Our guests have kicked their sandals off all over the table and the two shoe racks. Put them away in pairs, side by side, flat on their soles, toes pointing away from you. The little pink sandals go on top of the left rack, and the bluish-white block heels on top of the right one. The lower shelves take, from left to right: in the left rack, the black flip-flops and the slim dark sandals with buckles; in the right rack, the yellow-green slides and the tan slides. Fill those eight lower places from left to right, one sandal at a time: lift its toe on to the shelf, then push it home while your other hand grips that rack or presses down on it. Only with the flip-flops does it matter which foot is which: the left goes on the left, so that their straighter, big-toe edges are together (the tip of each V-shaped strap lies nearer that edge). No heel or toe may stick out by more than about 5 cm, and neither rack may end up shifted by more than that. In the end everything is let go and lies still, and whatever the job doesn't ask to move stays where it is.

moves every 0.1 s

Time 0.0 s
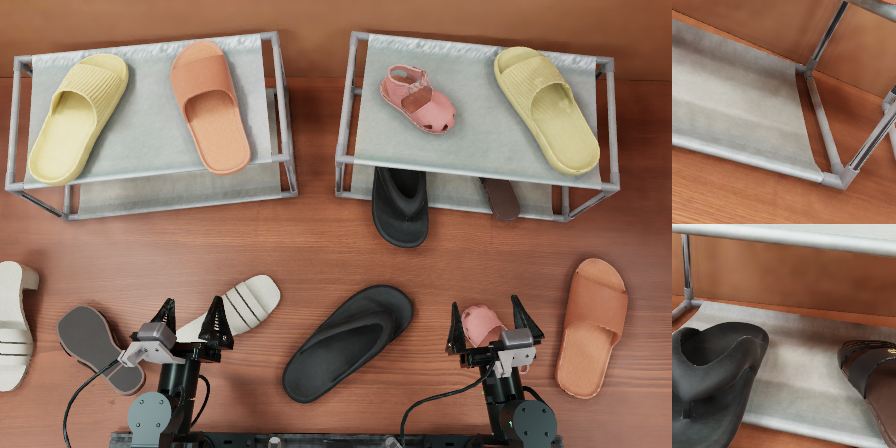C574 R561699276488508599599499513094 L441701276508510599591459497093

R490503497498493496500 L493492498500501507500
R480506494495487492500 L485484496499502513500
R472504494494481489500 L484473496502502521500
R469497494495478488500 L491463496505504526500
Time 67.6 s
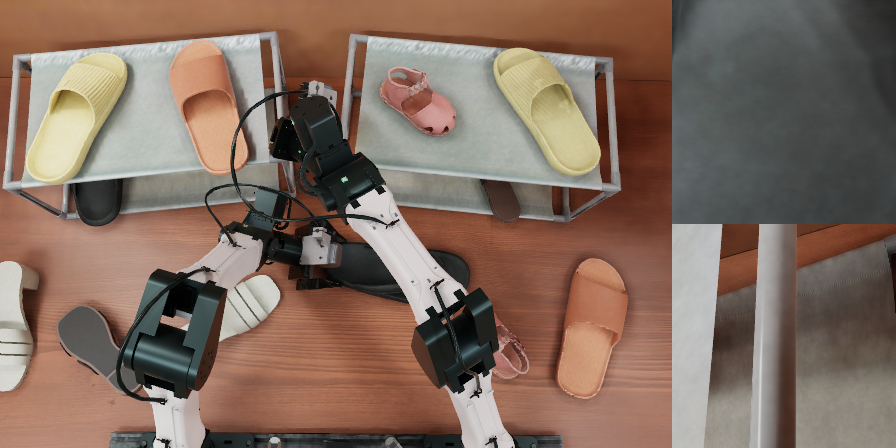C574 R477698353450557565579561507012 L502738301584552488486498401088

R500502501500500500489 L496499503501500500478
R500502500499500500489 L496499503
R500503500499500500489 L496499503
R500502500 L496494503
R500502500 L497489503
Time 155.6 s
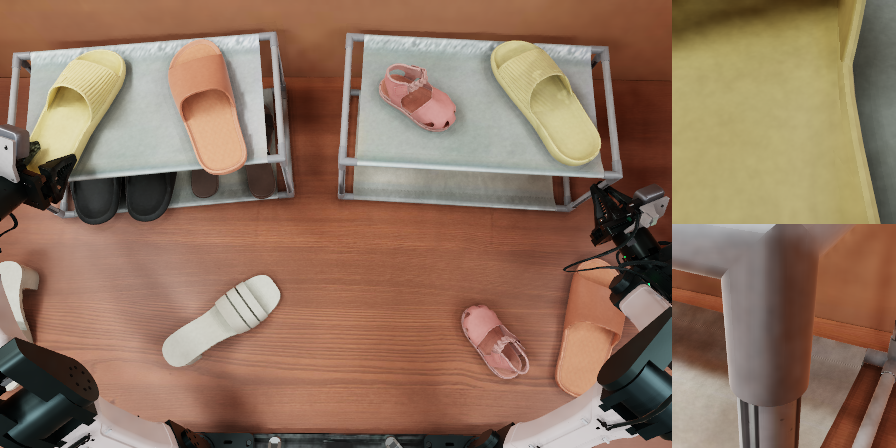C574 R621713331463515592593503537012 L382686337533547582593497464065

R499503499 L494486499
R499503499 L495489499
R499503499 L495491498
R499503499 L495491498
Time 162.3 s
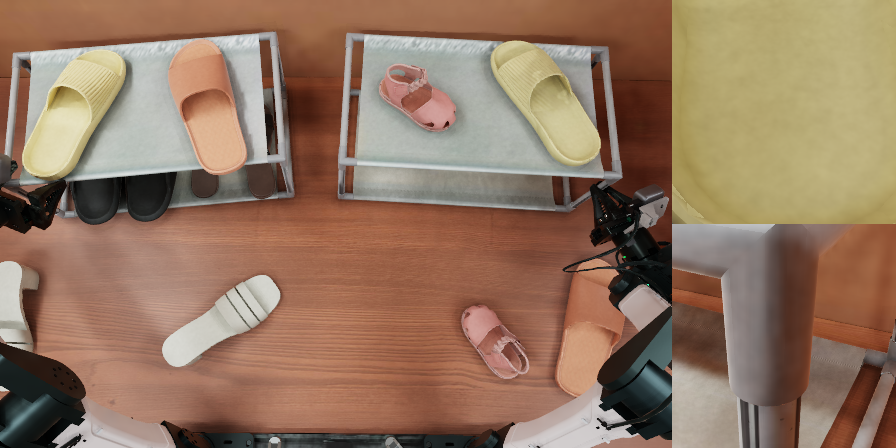C574 R621713331463515592593504537012 L375691329535547581592497462092

L501493500
L501494500
L501495500
L500497500
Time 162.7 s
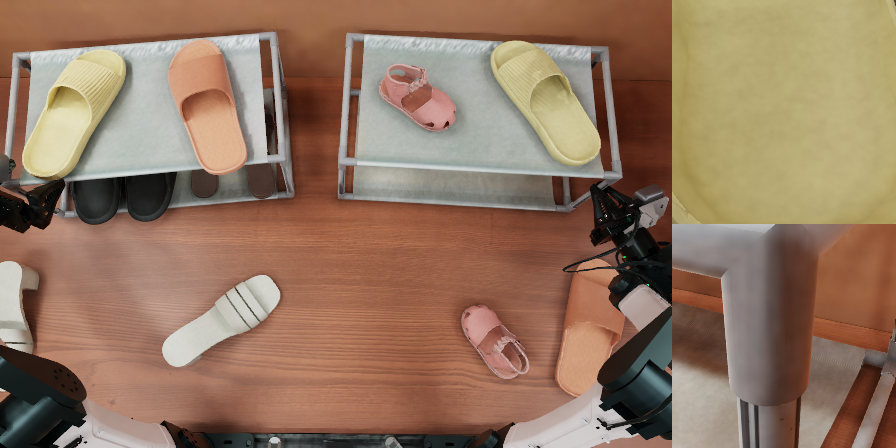C574 R621713331463515592593504537012 L375690329535547581592498462092

L500499500
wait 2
L502500504
L503501508
L505501511
L505503513
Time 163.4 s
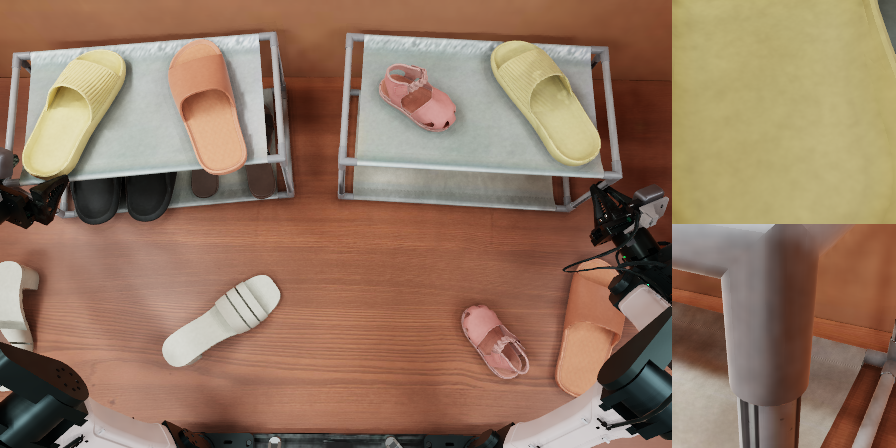C574 R621713331463515592593504537012 L377689331535546581592499461092

L503504513500499499500
L502505513
L501507512499498498500
L501509513498498498500
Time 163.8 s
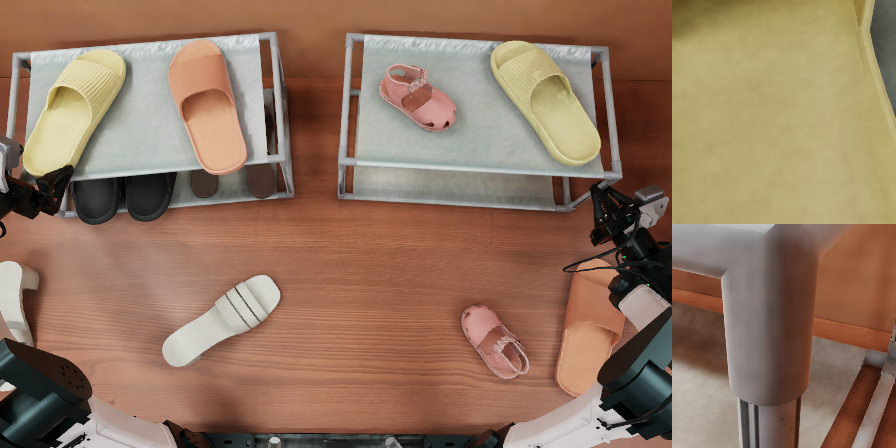C574 R621713331463515592593504537012 L379688335535545582592501460092

L501510513497498498500
L500511513497499498500
L498510514
L496513513
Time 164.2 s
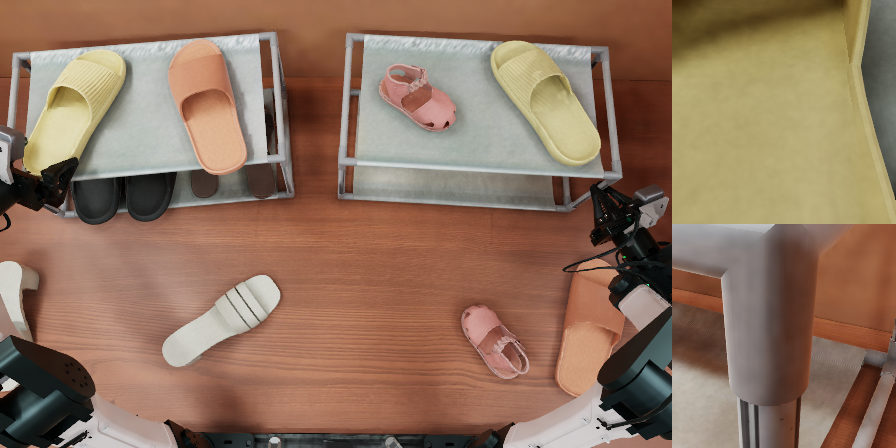C574 R621713331463515592593504537012 L381686337535545582592500460092

L495516510498498498500
L494516508498498498500
L495516505497499498500
L496518504496499497500
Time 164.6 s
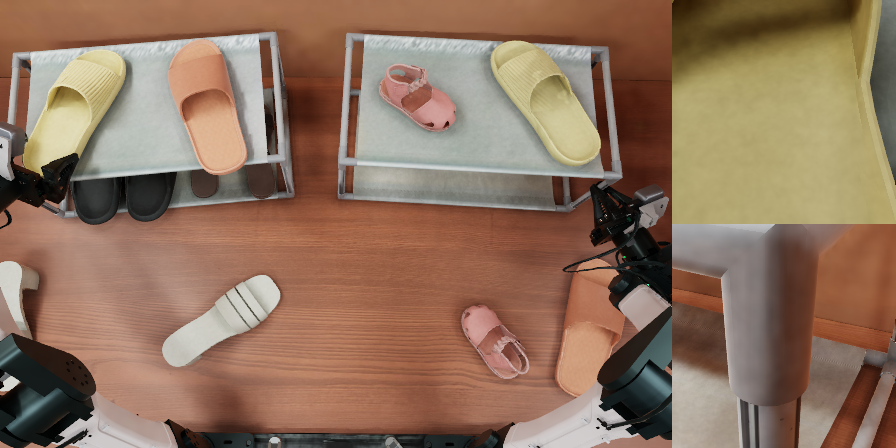C574 R621713331463515592593504537012 L381686339535544583592501461092

L494517500496499498472
L493516497497499498472
L493513497497499498487
L495511498
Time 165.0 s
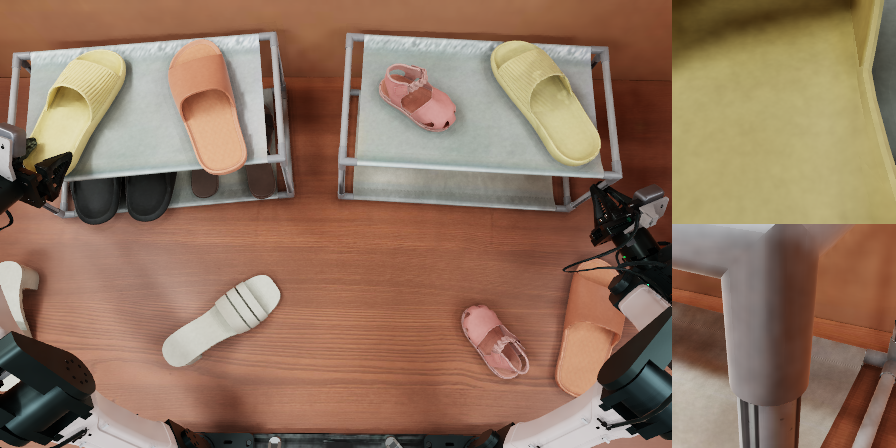C574 R621713331463515592593504537012 L381687339535545582592499461065

L495506498
L495501498
L494492499
L493485501
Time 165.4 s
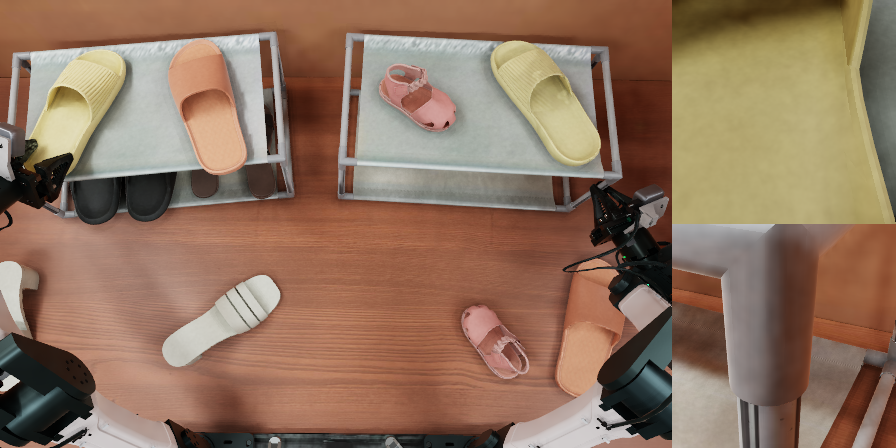C574 R621713331463515592593504537012 L381686338536546581592497461065

L493479501
L493476501
L493486501
L493496502
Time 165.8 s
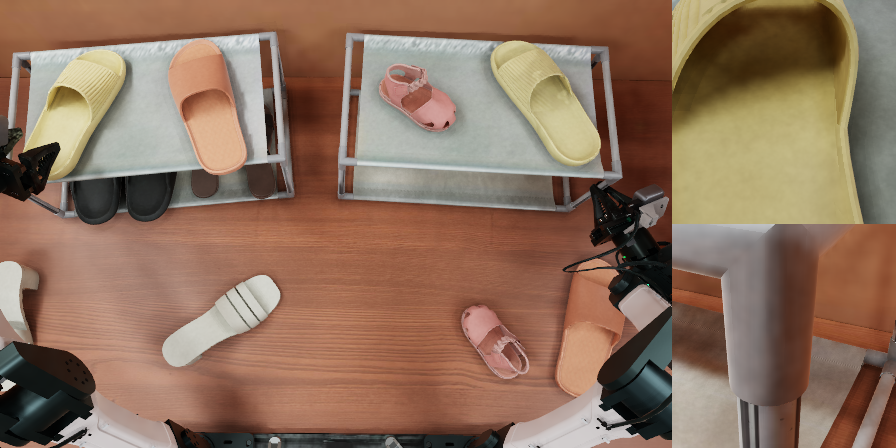C574 R621713331463515592593504537012 L381677338535545582592499461065

L493507501
L494509500
L494508501
L494508501
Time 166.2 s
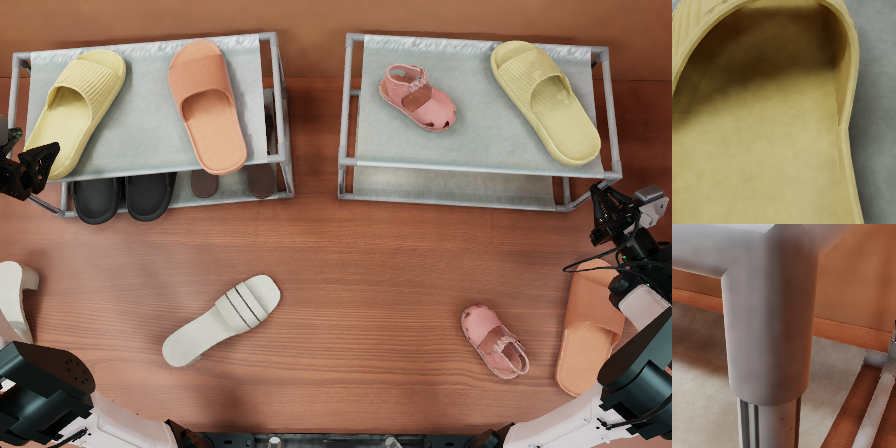C574 R621713331463515592593504537012 L381677338535546582592498461065

L494507500
L495504499
L496501499
L496499499
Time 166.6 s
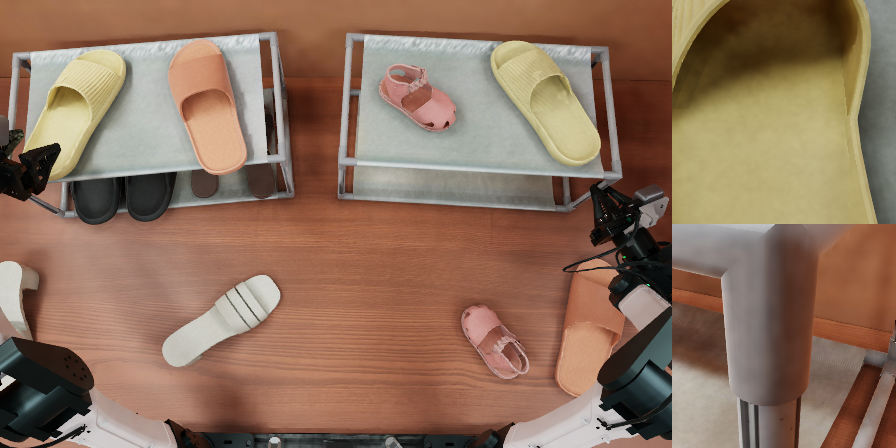C574 R621713331463515592593504537012 L380679338535546581592497462065

L497499499
hold
hold
hold
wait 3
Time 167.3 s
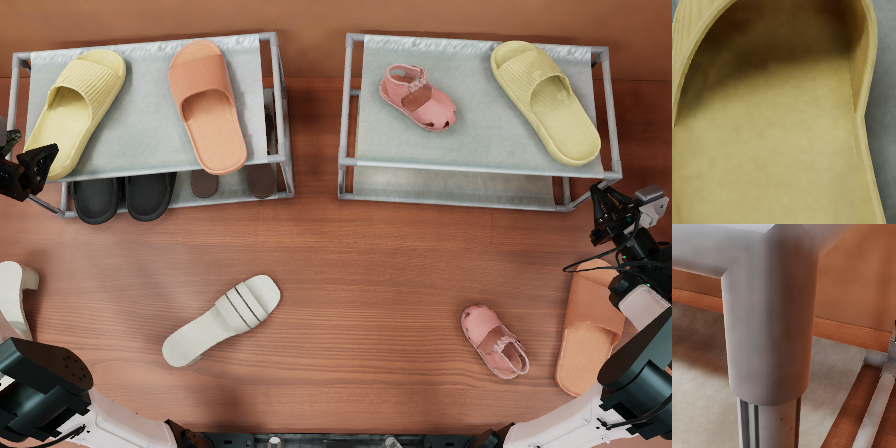C574 R621713331463515592593504537012 L380679338535546581592498462065

L494496487500501500528
L487493474500501500528
L482488468502501502514
L486486476503501503500
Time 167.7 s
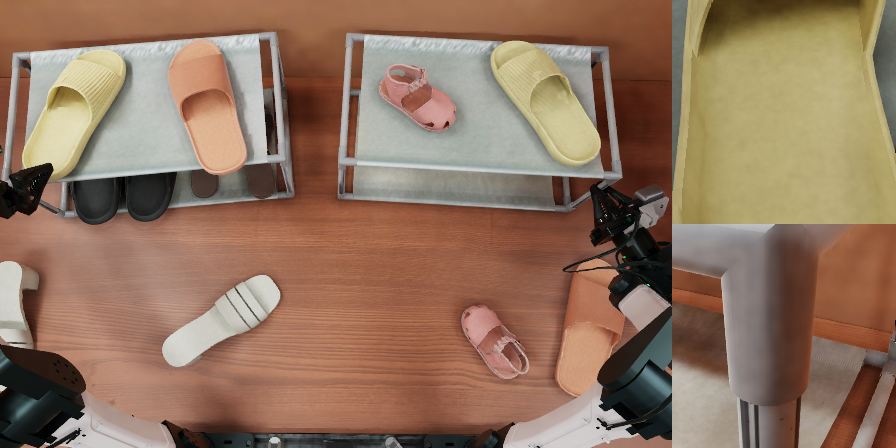C574 R621713331463515592593504537012 L374680330535548580593493463092

L493482481504503504500
L498481484505503504500
L496482484505503504500
L498484487504502503500
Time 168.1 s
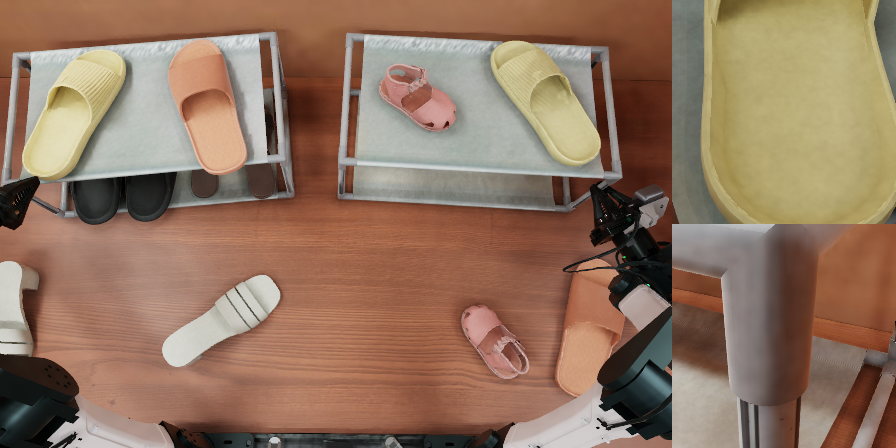C574 R621713331463515592593504537012 L371679325536548580592494462092

L500482489504502503500
L501483491504502503500
L500484491504501503500
L499484491504501503500
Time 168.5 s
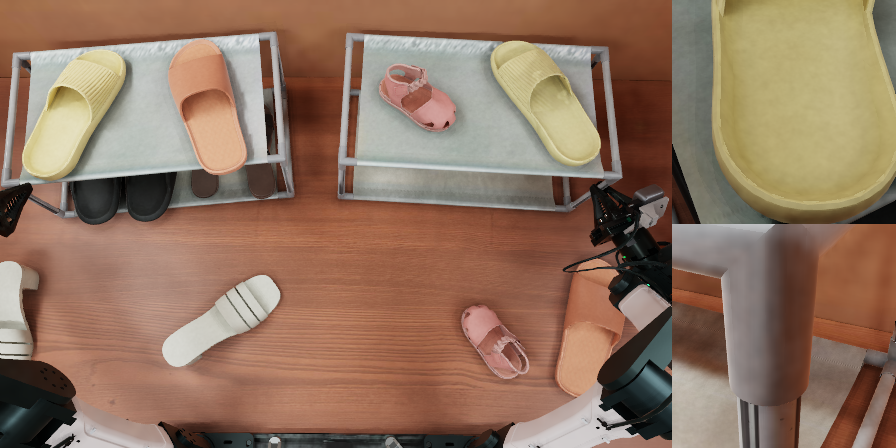C574 R621713331463515592593504537012 L369678322536548580592495462092

L501484490503501502500
L501483490503501502500
L501483492503501503500
L502484494504501503500
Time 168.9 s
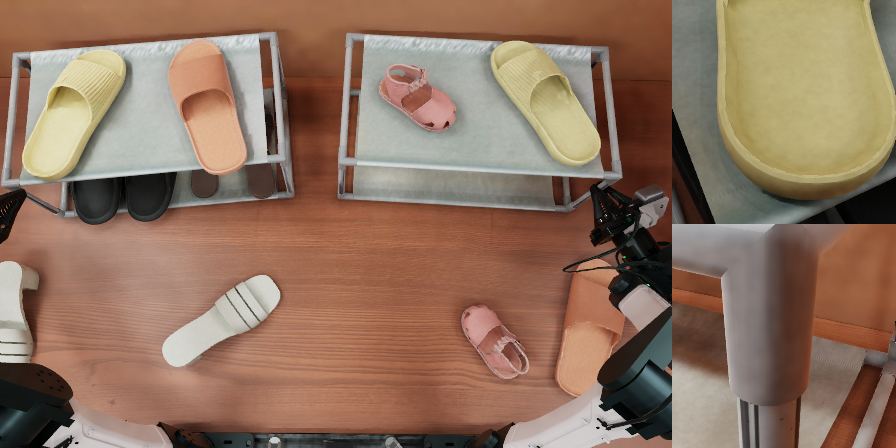C574 R621713331463515592593504537012 L368677320536548580592495462093

L503486497503501503500
L504487498503501502500
L504487498503501502500
L504487498503501502500
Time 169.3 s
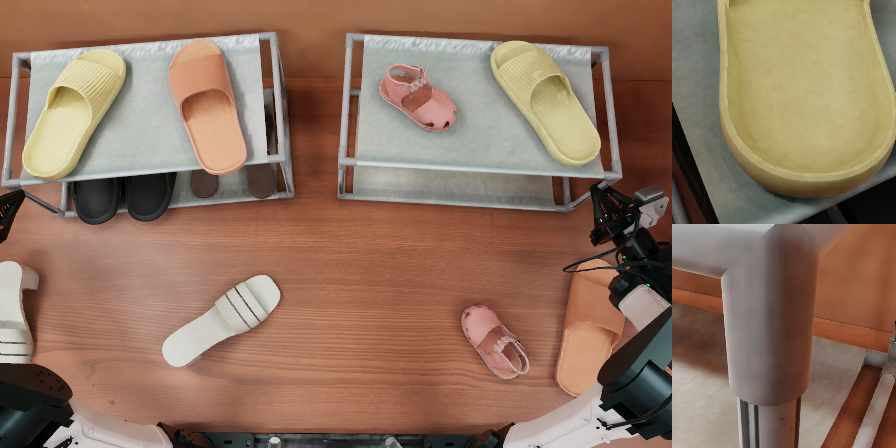C574 R621713331463515592593504537012 L368677319536547580592496461093

L504487498503500502500
L504488498
L504489498
L504493498
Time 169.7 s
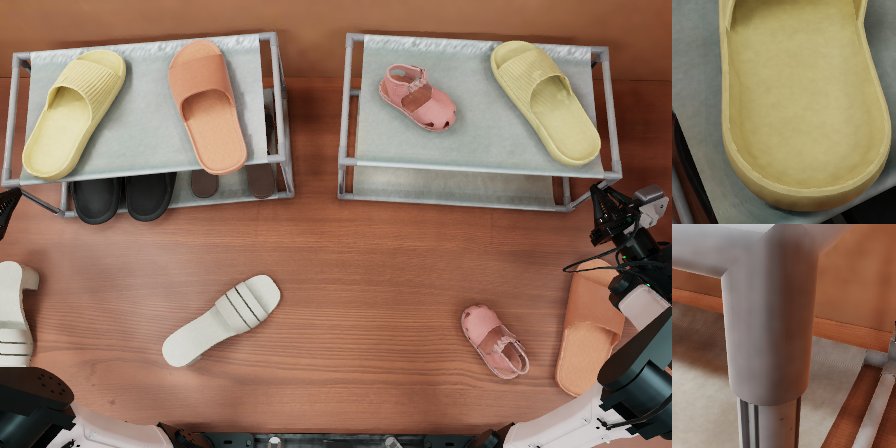C574 R621713331463515592593504537012 L369673319535546582592500461093

L502500499
L500506500
L500506500
L500504500
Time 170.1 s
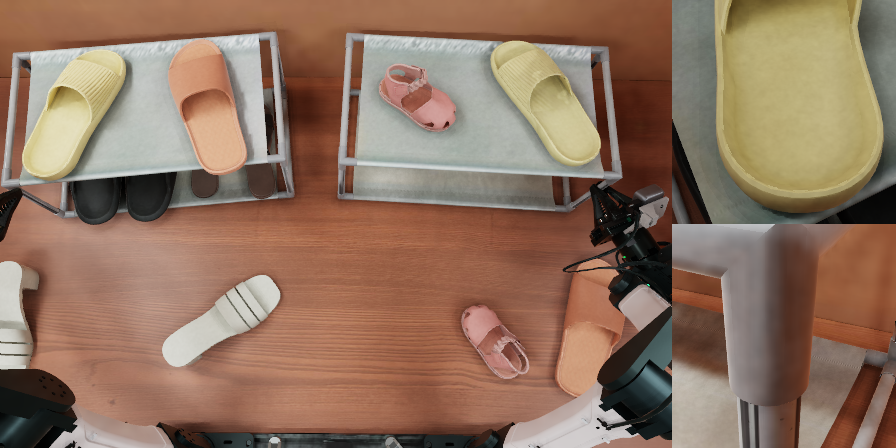C574 R621713331463515592593504537012 L369673319535546582592499461093

L499503500
hold
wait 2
L505511510
L510521518
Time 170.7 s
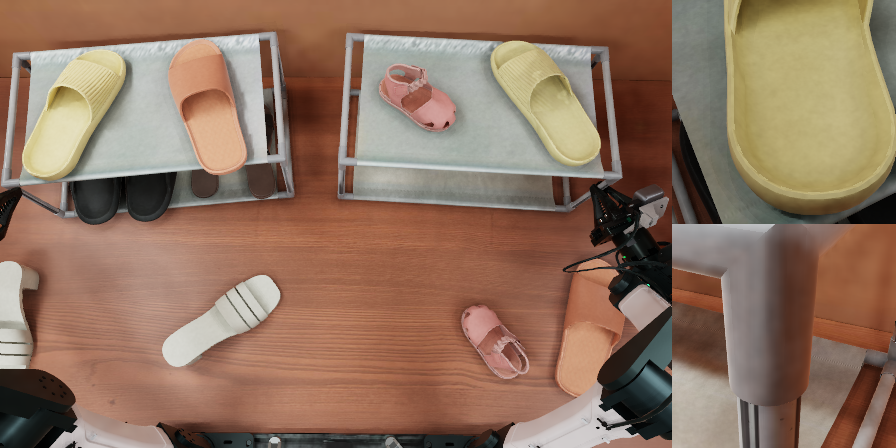C574 R621713331463515592593504537012 L368675320534545583592501462093

L516527520497500498500
L519519517496501498500
L516514515
L511513512
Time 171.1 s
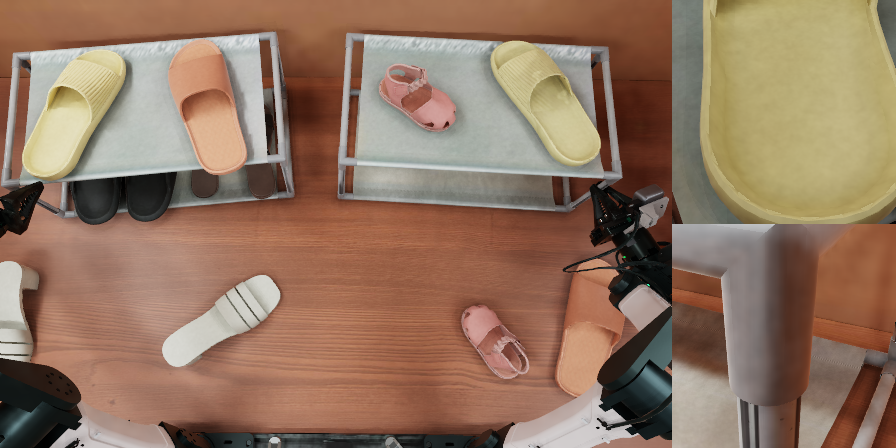C574 R621713331463515592593504537012 L371682325535545582592499461093

L510514510
L510511508
L509509508
L508508507
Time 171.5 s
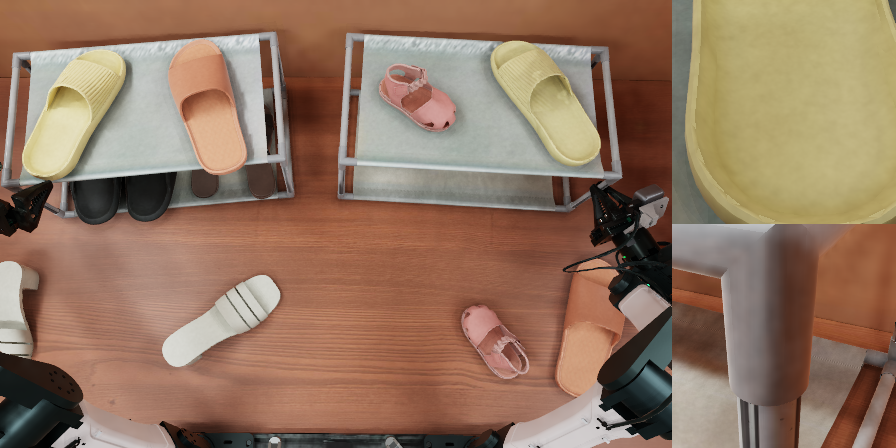C574 R621713331463515592593504537012 L372686327535546582592498462093

L508508507
L508509507
L508510507
L508511507
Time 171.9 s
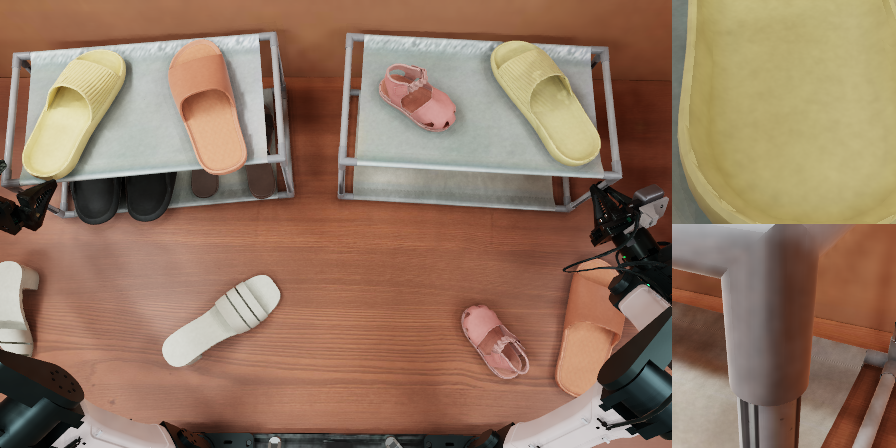C574 R621713331463515592593504537012 L373688328534545582593499462093

L508509506
L507506505
L507505504
L506504504
L506504504
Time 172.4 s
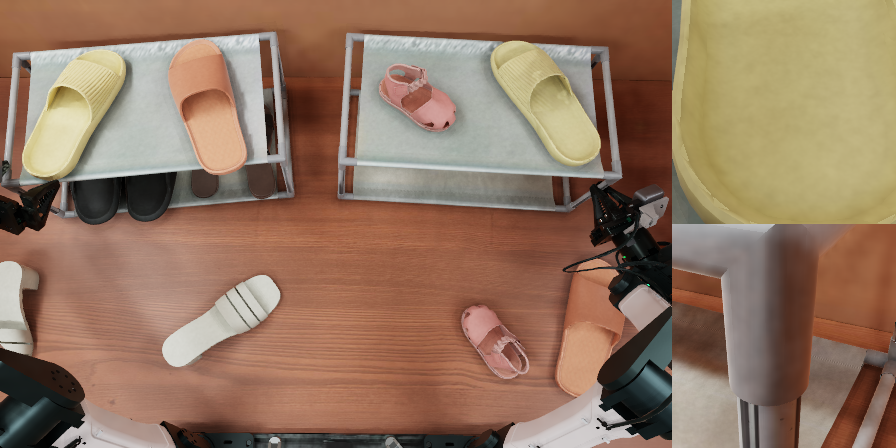C574 R621713331463515592593504537012 L373689328535546582593498462093

L506503504
L505503504
L503502502
L501502501
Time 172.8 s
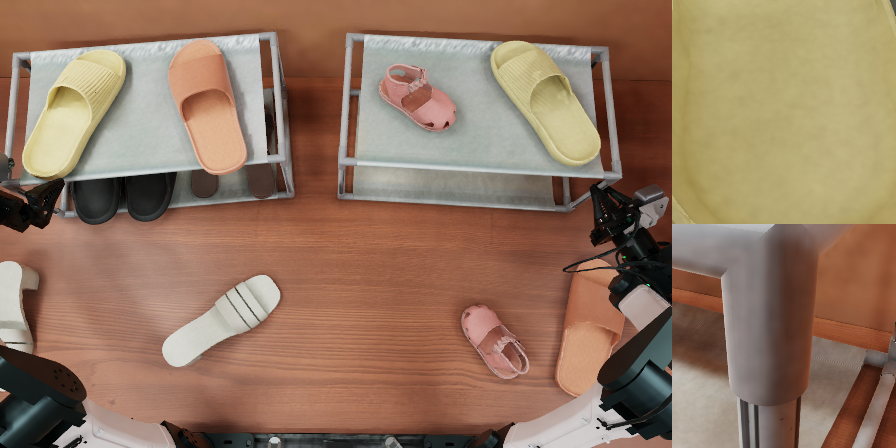C574 R621713331463515592593504537012 L375689329535547581592498461093

hold
hold
L502502504
L504502508
L506503511
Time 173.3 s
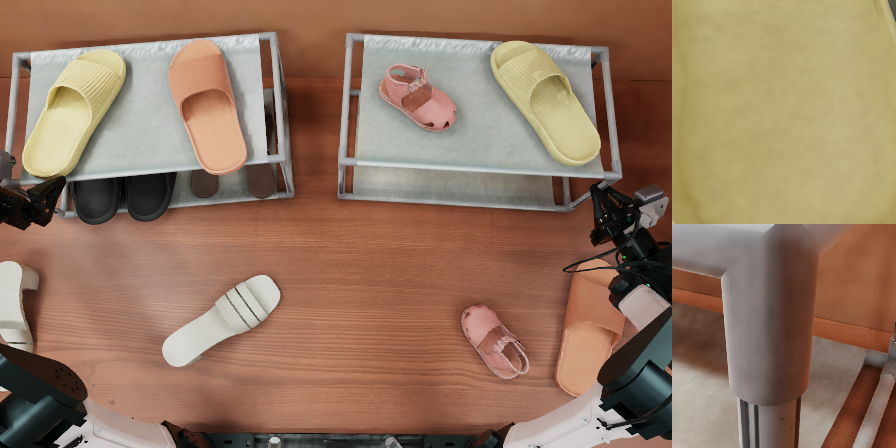C574 R621713331463515592593504537012 L376689330535546581592499461093

L505504512
L504505511500499498500
L503506512
L503508512499499497500
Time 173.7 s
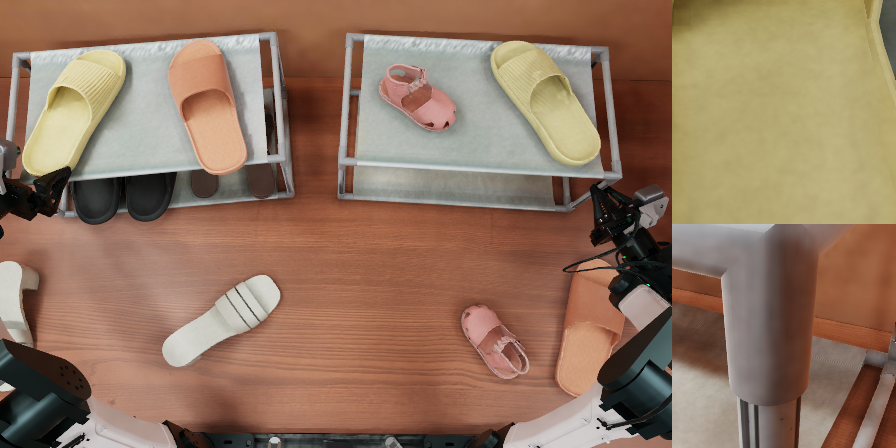C574 R621713331463515592593504537012 L378688334535545582592501461093

L504510512498499497500
L502511512498499498500
L501512513498499498500
L500511512
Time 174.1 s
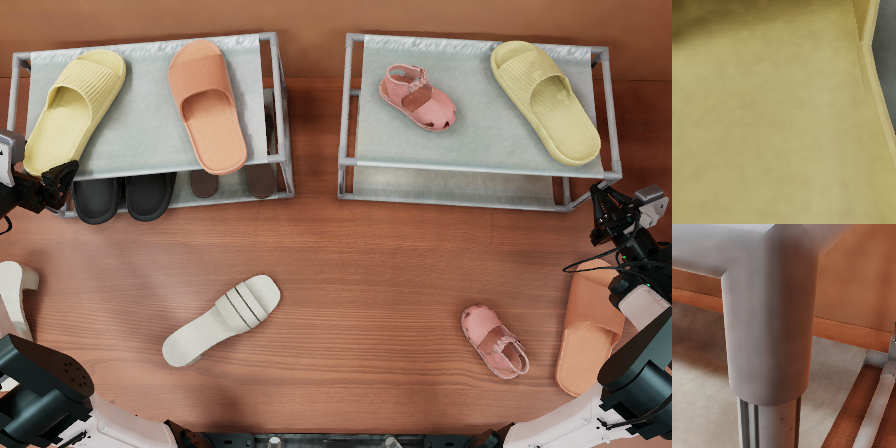C574 R621713331463515592593504537012 L380689337535545582592499461093

L499509512
L498506509
L497504508
L497503507
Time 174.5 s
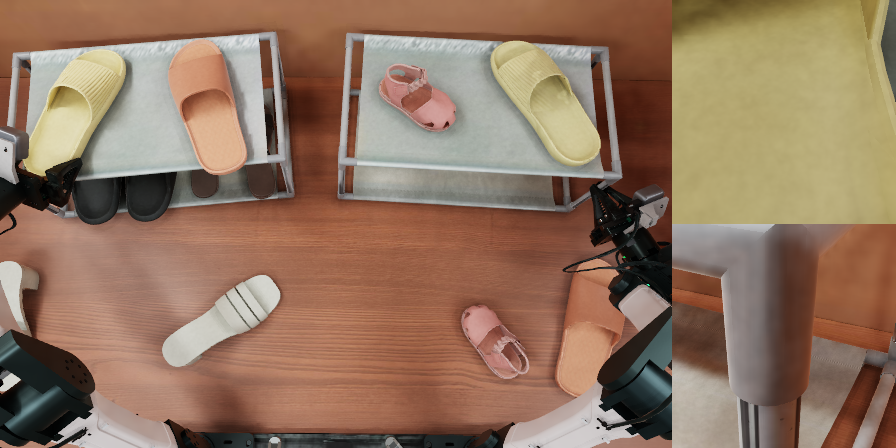C574 R621713331463515592593504537012 L381690338535546582592498462093

L497503506
L495502502500500500472
L494502498500500500472
L494502498500500500484
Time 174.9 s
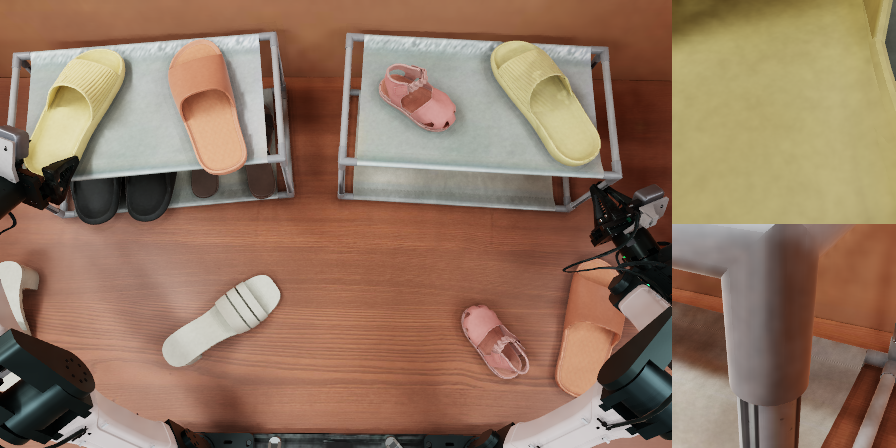C574 R621713331463515592593504537012 L380690338535546582593498462080

L496502498500501500485
L497497499500501500485
L497491499
L496485499
L496479500
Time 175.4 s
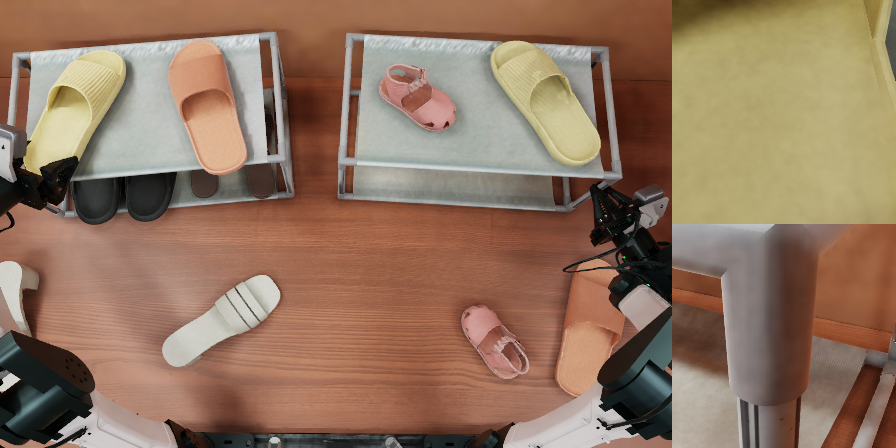C574 R621713331463515592593504537012 L381688338535548581592495462080

L495471502503501502490
L495467502503501502490
L495475502503501502490
L495486502503501502490
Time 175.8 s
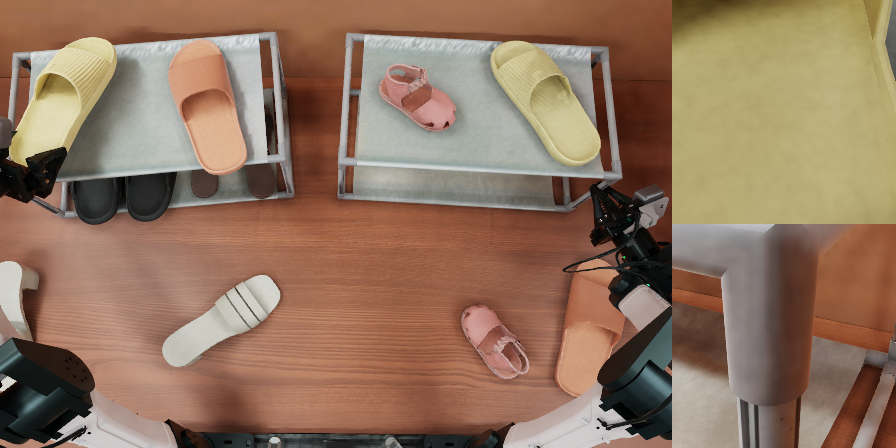C574 R621713331463515592593504537012 L381680338535547581593496462080

L496495501
L496498501
L496497501
L496496501
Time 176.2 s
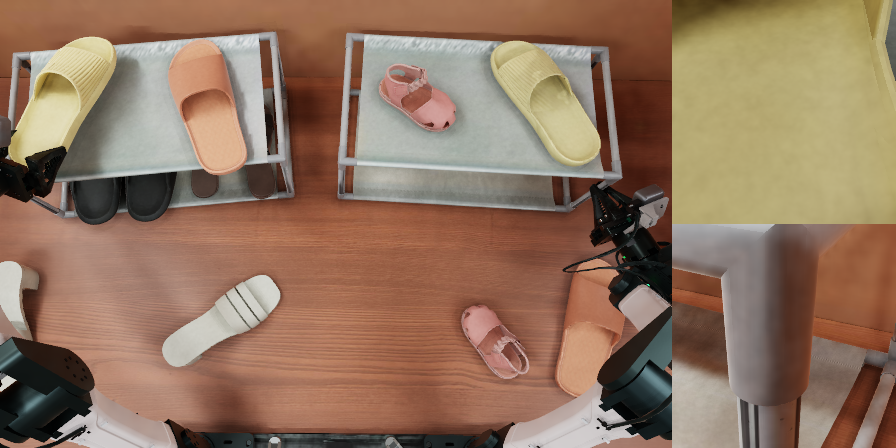C574 R621713331463515592593504537012 L380680338535547581593496462080

L497496500
L498496499
L498497499
L498498499
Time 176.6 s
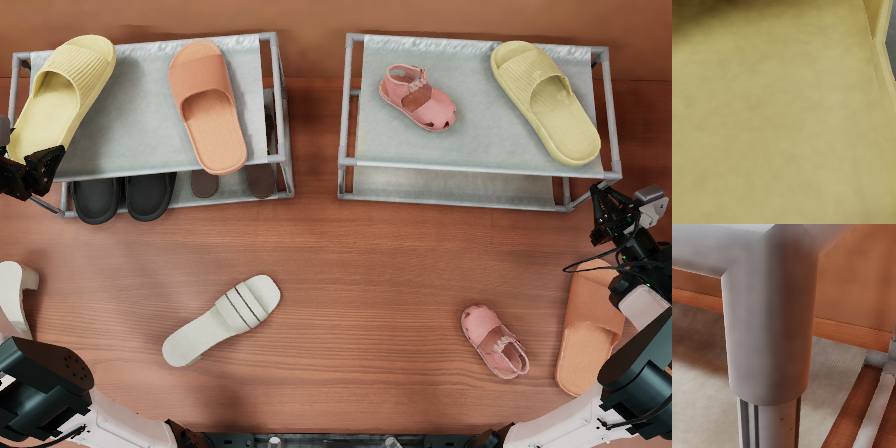C574 R621713331463515592593504537012 L380679338535547581592498461080

L498499499
hold
hold
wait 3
L505496497499500500490
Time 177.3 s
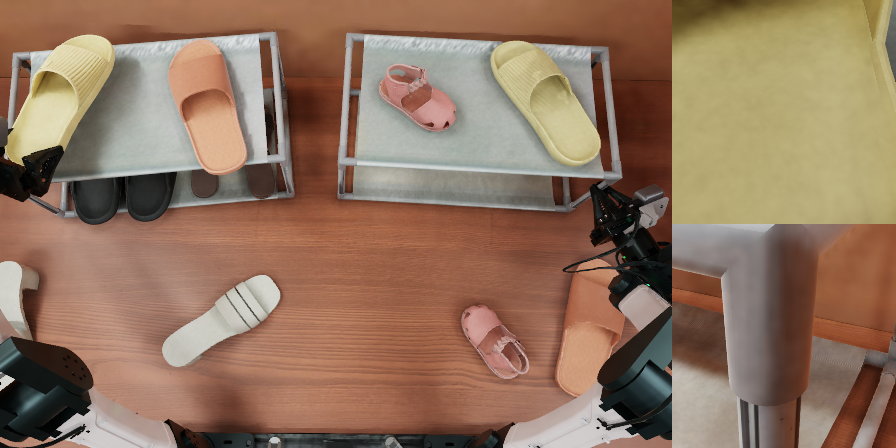C574 R621713331463515592593504537012 L380679338536546581592497461080

L510492494497499500490
L524478487493499500490
L537462480491498501490
L546443477493497504490
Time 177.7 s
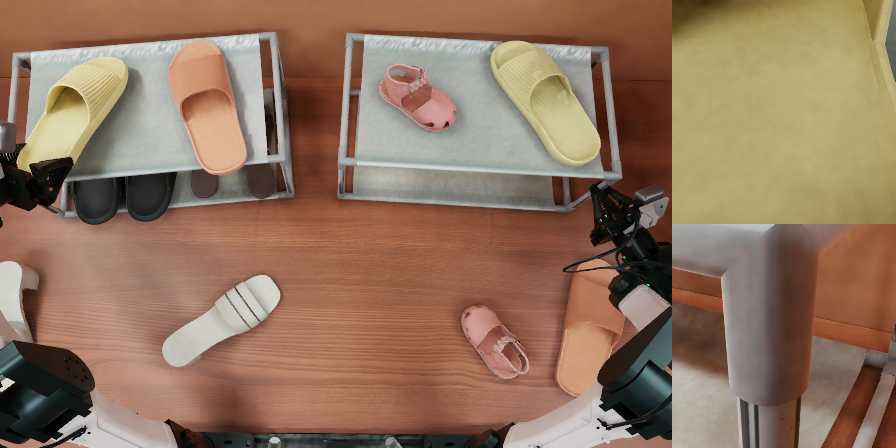C574 R621713331463515592593504537012 L385680333538555574592486464080

L538442486499498507490
L539441484499497506490
L543451479495495503490
L550454474492494501490
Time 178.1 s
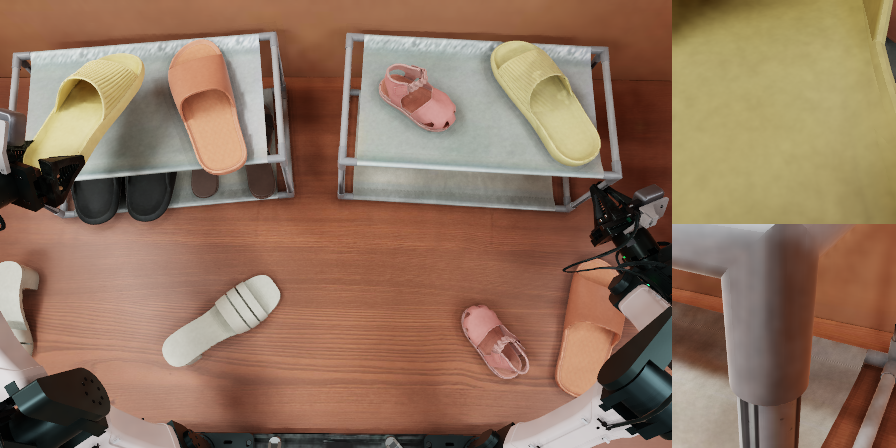C574 R621713331463515592593504537012 L399666327536561571593485465080

L549454476495494503490
L543456477497494503490
L538463477497493503490
L526475484497494502490
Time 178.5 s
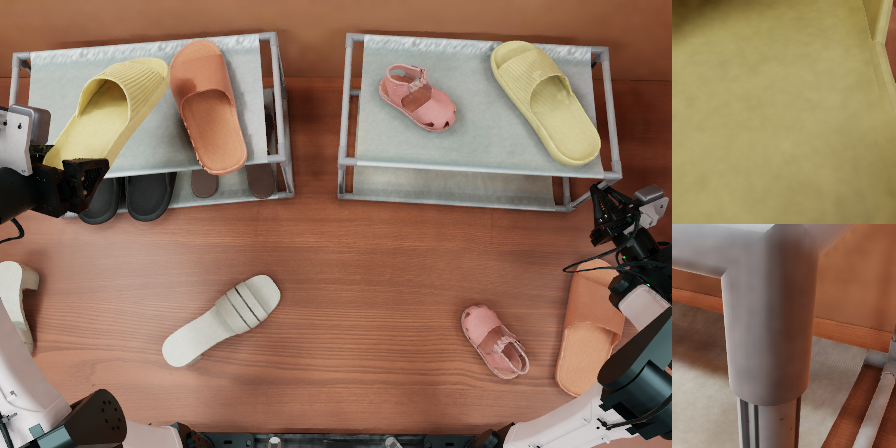C574 R621713331463515592593504537012 L412655320534565568594484469080

L527479483497494502490
L530480480496494502490
L538477476496495502490
L529476480499495503490
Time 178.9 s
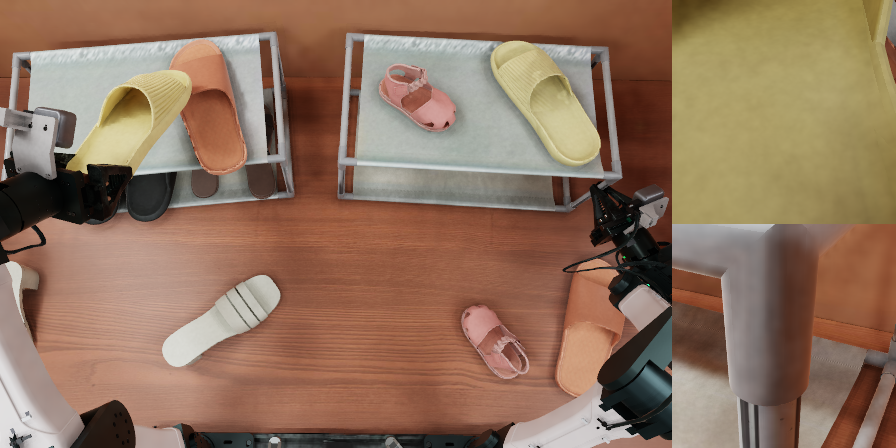C574 R621713331463515592593504537012 L422651315533569564594481472080

L528478479500495503490
L530483476498495503490
L538486473496496502490
L528488478497496502490
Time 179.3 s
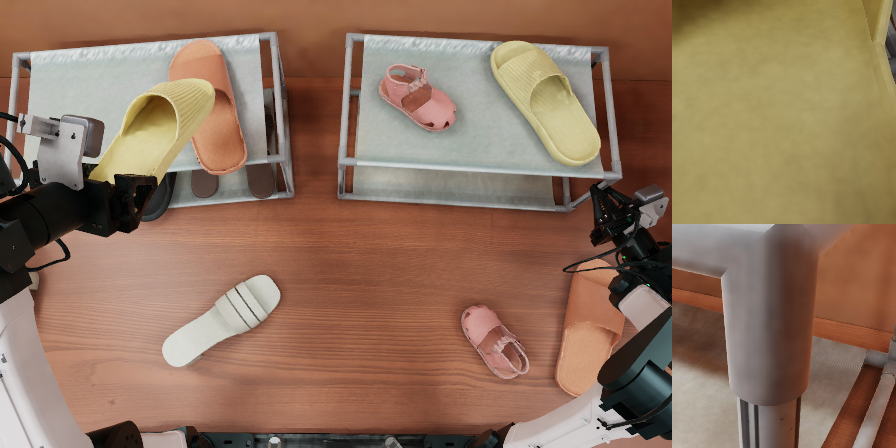C574 R621713331463515592593504537012 L433647309533571562594481472080

L526492478496495502490
L528495477495495503490
L535495473495496503490
L524493477498496503490
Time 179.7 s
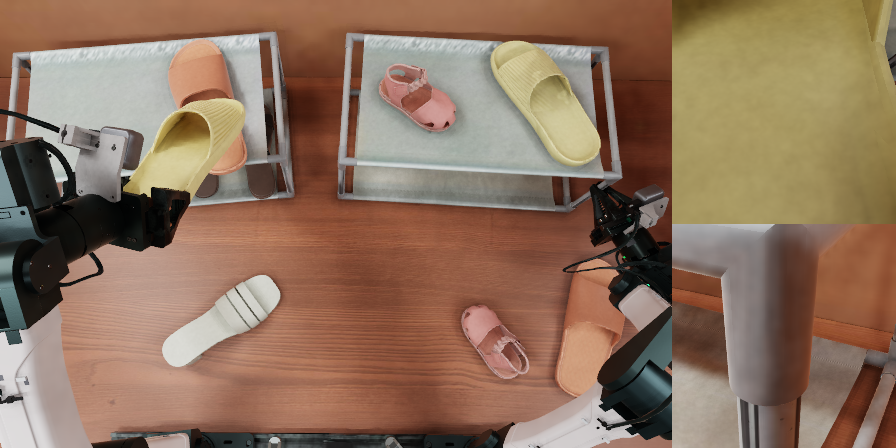C574 R621713331463515592593504537012 L444646304533575558594480473080

L522497476497495503490
L525505476494495503490
L533510473492497503490
L522508479494496503490
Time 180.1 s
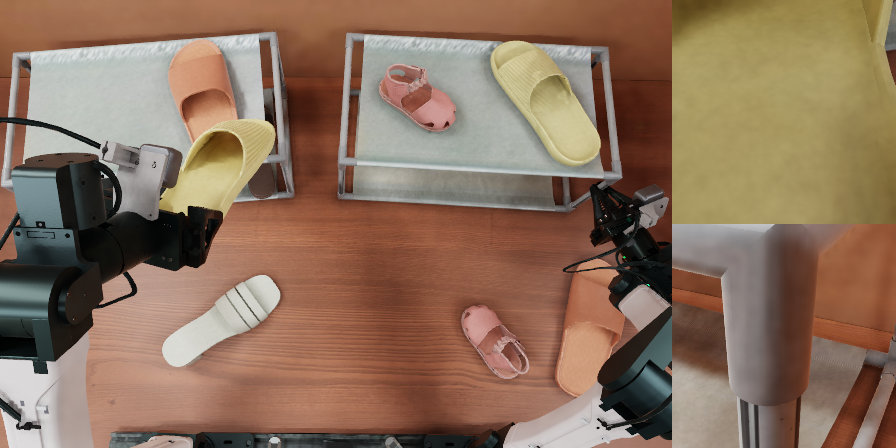C574 R621713331463515592593504537012 L454647298533578553594479472080

L519509479494495503490
L522512478494496504490
L529515474492497504490
L519511479495496504490
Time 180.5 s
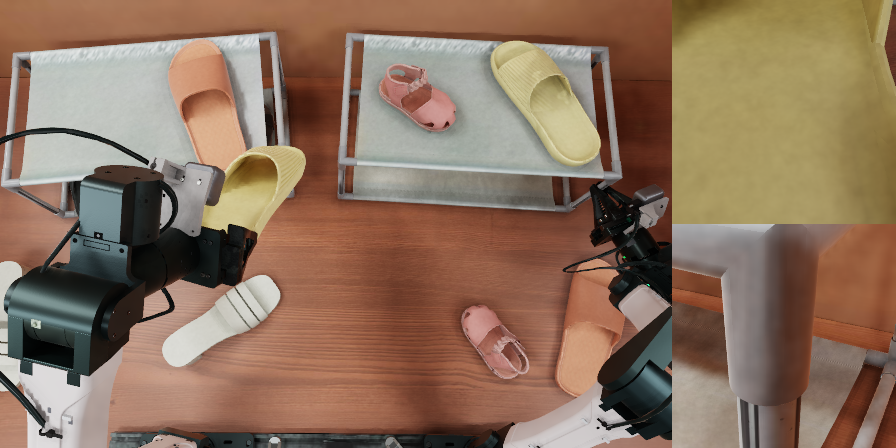C574 R621713331463515592593504537012 L465651292534582545593477472080

L517513482495495505490
L519516481496496506490
L525520479495497506490
L516514485497496505490
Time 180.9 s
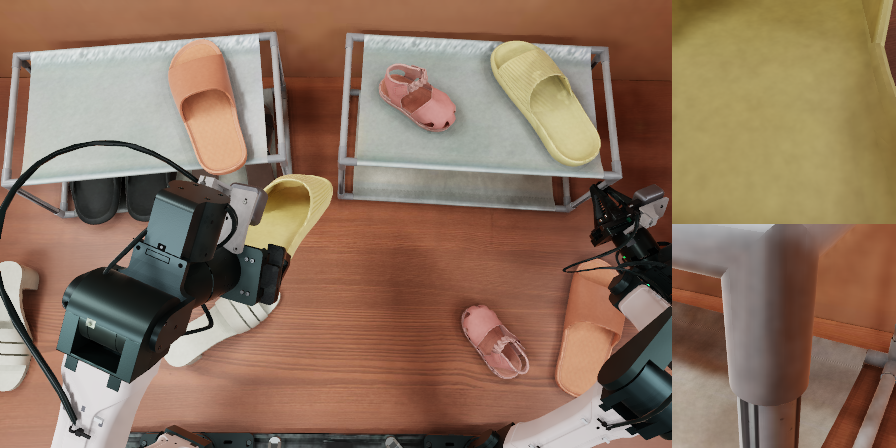C574 R621713331463515592593504537012 L475656286533587538593478471080

L515514489499495505490
L518518490499495506490
L525524488498496507490
L516518491499496506490
